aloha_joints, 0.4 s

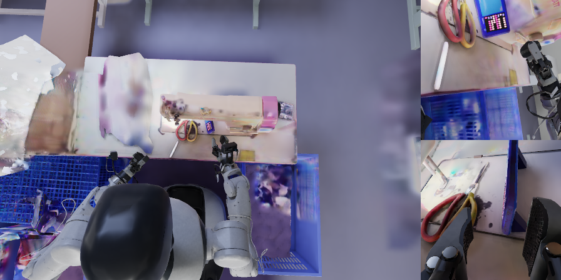R joints -115 -73 93 -119 -56 -14 11, 392 -195 115, 91 38 -18, 31 -89 -35, 42. L joints 128 -49 -82 -129 5 -10 -4, 293 138 148, 76 -62 -20, -12 -44 89, 104. Camera 221 -167 1245, 14 1 -99, 4 -100 0
[2.226, -0.854, -1.426, -2.247, 0.079, -0.173, -0.077, 0.86, -2.000, -1.283, 1.616, -2.079, -0.971, -0.245, 0.194, 0.35]

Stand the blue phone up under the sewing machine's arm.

[2.226, -0.854, -1.426, -2.247, 0.079, -0.173, -0.077, 0.87, -2.003, -1.281, 1.617, -2.079, -0.971, -0.241, 0.199, 0.35]
